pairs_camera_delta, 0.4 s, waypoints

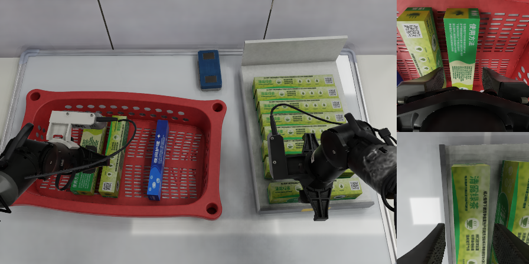R 207 110 784, -6 42 90, -1 -91 42, 44. L -253 55 838, 4 6 100, -100 -7 4, 54. Camera 868, 0 -43 -90

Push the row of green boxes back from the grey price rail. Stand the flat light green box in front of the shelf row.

R: position x=+6 y=+11 z=-21 rotation rx=+3.4 ry=+6.7 rz=+18.9 grip=+5 | L: position x=+0 y=+0 z=+0 rotation rx=+0.2 ry=-0.3 rz=+0.6
